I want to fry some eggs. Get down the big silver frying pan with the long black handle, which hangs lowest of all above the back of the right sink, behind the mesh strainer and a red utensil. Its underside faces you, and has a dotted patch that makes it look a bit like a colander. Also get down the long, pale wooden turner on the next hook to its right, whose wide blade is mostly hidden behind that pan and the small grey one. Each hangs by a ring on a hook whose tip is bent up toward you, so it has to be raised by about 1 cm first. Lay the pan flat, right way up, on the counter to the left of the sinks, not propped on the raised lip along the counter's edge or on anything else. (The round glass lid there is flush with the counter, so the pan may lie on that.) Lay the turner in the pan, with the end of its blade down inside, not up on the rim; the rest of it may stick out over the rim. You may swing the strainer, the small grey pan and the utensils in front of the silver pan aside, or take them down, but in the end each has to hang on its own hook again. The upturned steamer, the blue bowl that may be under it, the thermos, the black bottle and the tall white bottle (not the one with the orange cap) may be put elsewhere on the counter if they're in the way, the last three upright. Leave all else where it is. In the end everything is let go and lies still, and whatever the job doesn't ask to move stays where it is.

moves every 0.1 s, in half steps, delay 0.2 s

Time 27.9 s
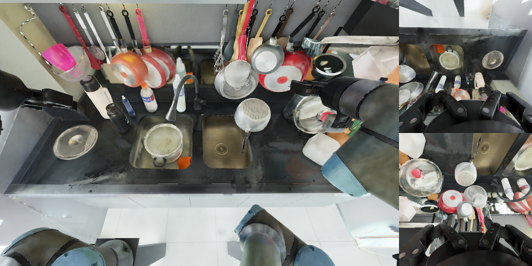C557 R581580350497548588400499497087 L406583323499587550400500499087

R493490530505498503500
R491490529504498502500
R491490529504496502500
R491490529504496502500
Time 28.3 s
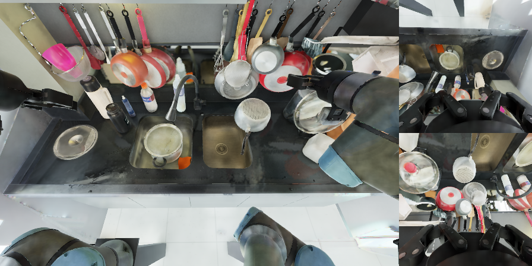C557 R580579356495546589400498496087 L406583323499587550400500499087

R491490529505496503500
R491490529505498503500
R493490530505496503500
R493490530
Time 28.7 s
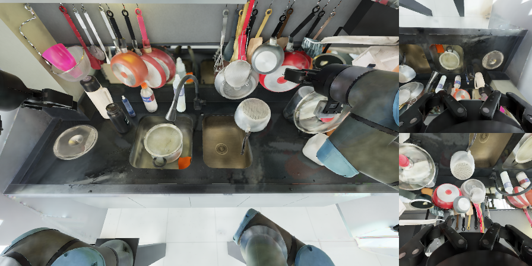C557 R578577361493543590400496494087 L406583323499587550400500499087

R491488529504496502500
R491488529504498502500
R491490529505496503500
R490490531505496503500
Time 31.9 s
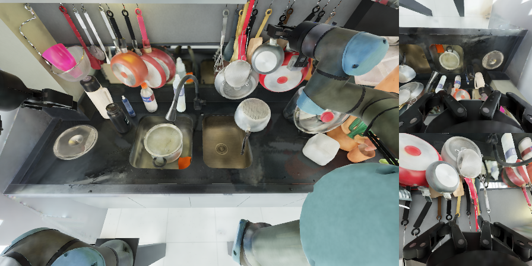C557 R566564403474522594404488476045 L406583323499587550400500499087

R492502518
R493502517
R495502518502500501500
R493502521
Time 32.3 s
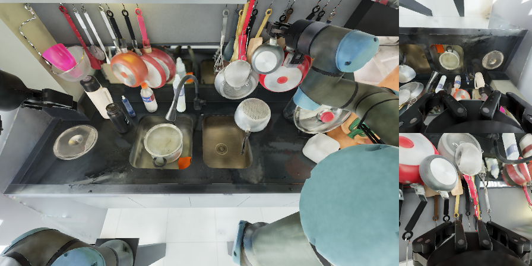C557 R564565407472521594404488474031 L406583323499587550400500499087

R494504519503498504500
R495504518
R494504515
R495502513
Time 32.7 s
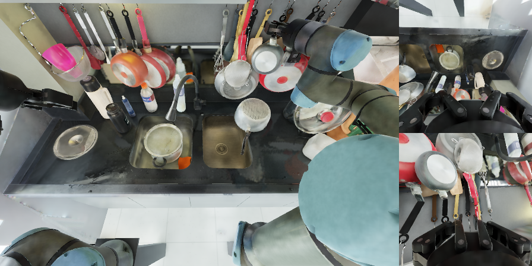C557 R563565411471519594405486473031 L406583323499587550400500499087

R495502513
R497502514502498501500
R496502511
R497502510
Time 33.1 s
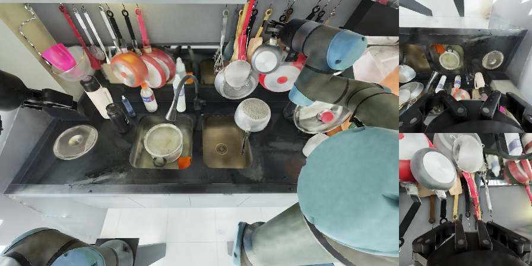C557 R562566413471519594405486473031 L406583323499587550400500499087

R497500510
R497500510
R496502507
R498502504
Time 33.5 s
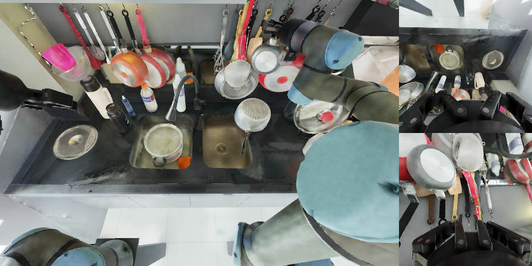C557 R562566415470518594405486472031 L406583323499587550400500499087

R500502504
R499500506
R498502508
R496500507502498501500
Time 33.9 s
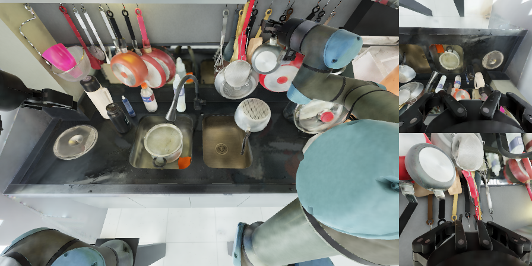C557 R562566415470519594405486472031 L406583323499587550400500499087

R499502506
R497500505
R499502506
R498502508
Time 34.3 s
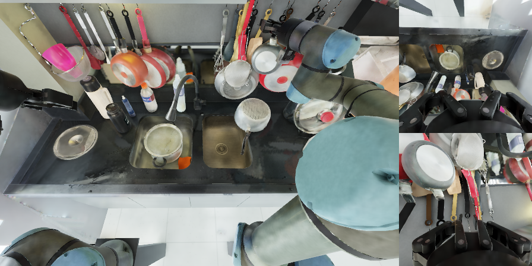C557 R561566416469518593405486471031 L406583323499587550400500499087

R498502508
R499500506
R498500504
hold
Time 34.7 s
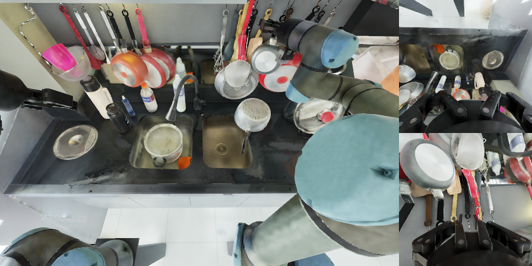C557 R561566417469518593405486471031 L406583323499587550400500499087

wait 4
R497504510504498502500
R495506518507496504500
R492510523511494506500
R492510523511494506500
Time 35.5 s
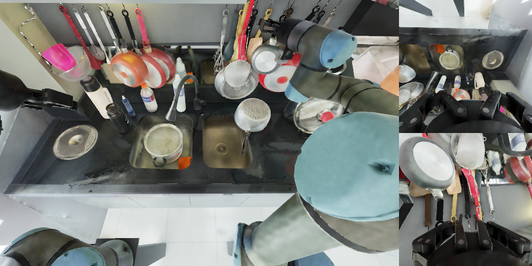C557 R560567419468516593406486470031 L406583323499587550400500499087

R491510525509494505500
R491510525509494505500
R491506525505494503500
R491506525
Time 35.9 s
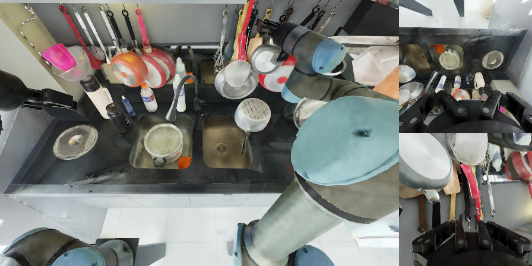C557 R559568424464509593407485466031 L406583323499587550400500499087

R493502517
R494504515
R494502515
R493502517
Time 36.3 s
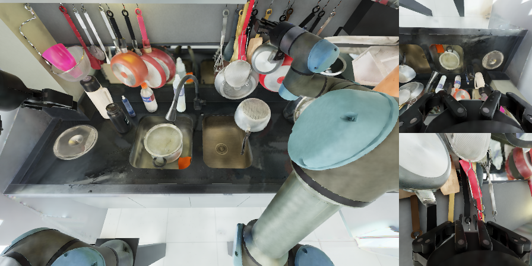C557 R558569427463507592408484464031 L406583323499587550400500499087

R494502515
R494502515
R494502515
R495502513
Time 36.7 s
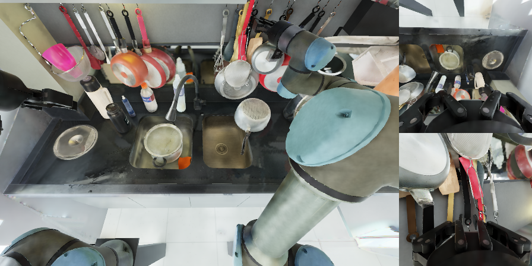C557 R556569430463507592408485464031 L406583323499587550400500499087

R496502511
R495502509
R495502509
R497502505
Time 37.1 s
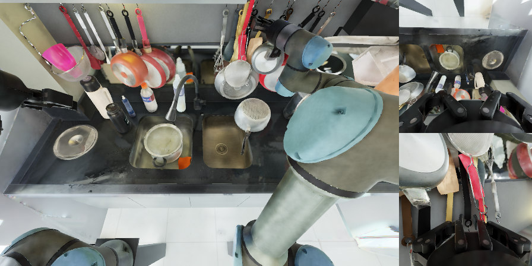C557 R555569432463507592408485464031 L406583323499587550400500499087

R499502506
R499502506
R498502508
R496502507
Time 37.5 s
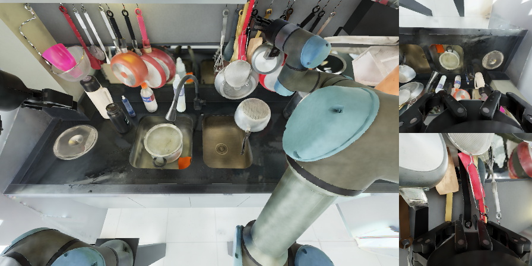C557 R555570433463507592408485464031 L406583323499587550400500499087

R497502505
hold
hold
R500500500500500500468
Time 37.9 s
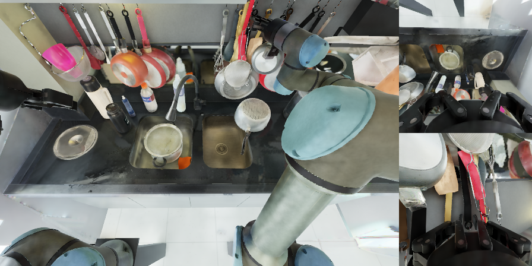C557 R555570434463507592408484464031 L406583323499587550400500499087

R500500500500500500468
R500500500500500500470
R500500500500500500480
R500500500500500500480
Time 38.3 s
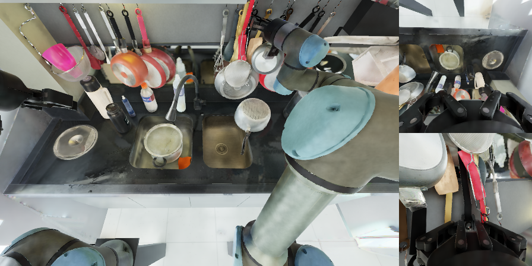C557 R555570434463507592408484464020 L406583323499587550400500499087

R500500500500500500480
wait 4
R500496500
R500490500
R500486500
R501482498
R499484497
R499488497
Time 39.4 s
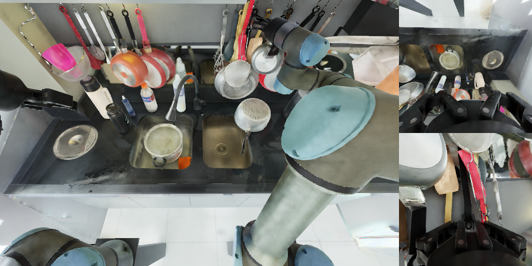C557 R555569434463508592408484464020 L406583323499587550400500499087

R499492497
R501492498
R501492498
R501494498
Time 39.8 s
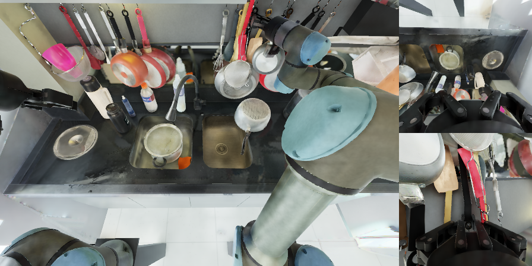C557 R555568434463508592408484464020 L406583323499587550400500499087

hold
hold
hold
hold
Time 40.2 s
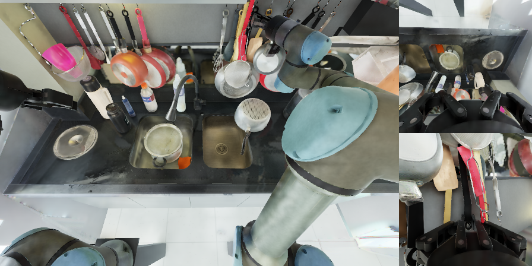C557 R555567434463507592408484464020 L406583323499587550400500499087

R499500497
R499498493501500503490
R500498488
R501498487502500505490
R500498484500500504490
R501498482501500507490
R504506480500500509490
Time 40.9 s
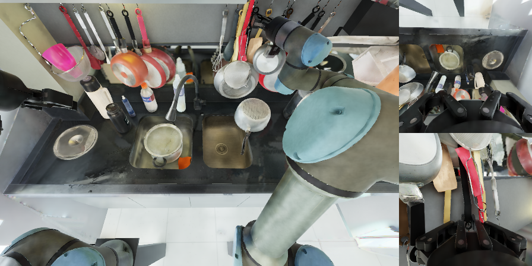C557 R555567432463506593408482464020 L406583323499587550400500499087

R509510480500500512490
R511512476499500513490
R510512474499500513490
R509512471499498513490
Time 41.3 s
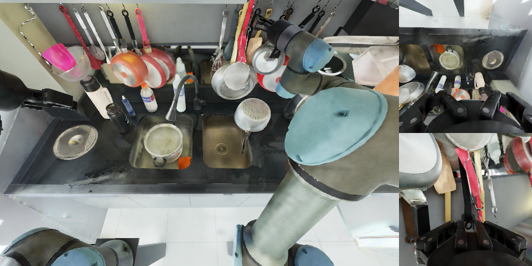C557 R556568428462503593410476464020 L406583323499587550400500499087

R509510471499496513490
R506508472499496513490
R506508472500496512490
R505510471500496512490
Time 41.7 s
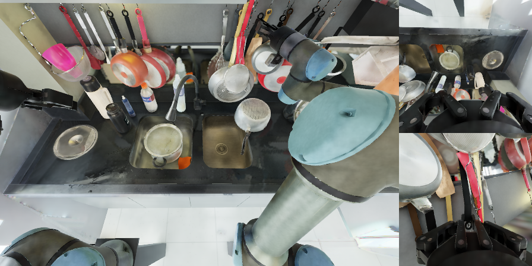C557 R558569422461500592413469462020 L406583323499587550400500499087

R507510470500498512490
R506510469499498511490
R505510471500500509490
R505512471498498508490
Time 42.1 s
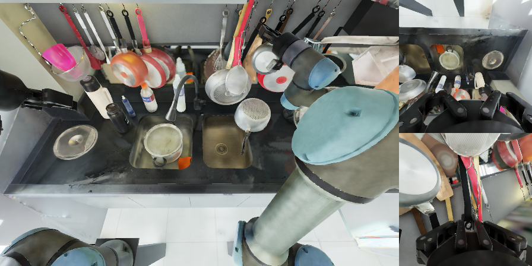C557 R559570417459496591416463461020 L406583323499587550400500499087

R505512471500500509490
R507512470498500508490 L505508498496504498500
R506514472499500511490 L512514495496510495500
R506516472497500510490 L519522494492514493500
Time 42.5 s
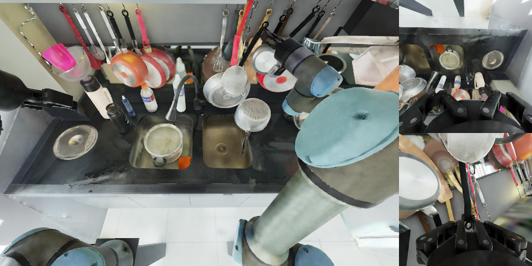C557 R560572411459494591418459461020 L407583323500587550400500499087

R506518473500502509490 L521524495493516492500
R506520473501502507490 L521526495490516492500
R506520476500502509490 L520526493493516492500
R506522476500502509490 L522526494492516493500
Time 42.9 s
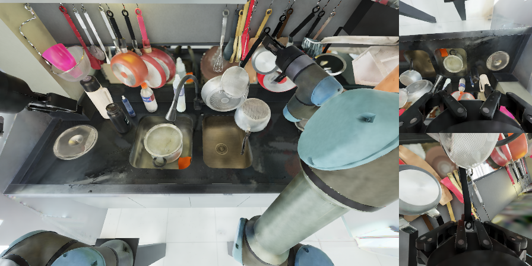C557 R561574406460492591420455461020 L410587322509589545401505509087

R505524478500502509490 L522526494493516492500
R507524479501502507490 L521526495490516492500
R507526479498502508490 L520526493490514492500
R505528478499504506490 L520526493490516492500
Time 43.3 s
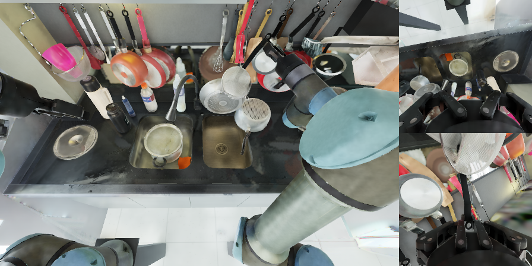C557 R562577402462489592422451462020 L414591321518590540402511519087

R505526478501504507490 L522526494493516492500
R505524478501504507490 L522526494491516491500
R507524479501502507490 L523524495490516492500
R505526478499502506490 L523524496490516492500
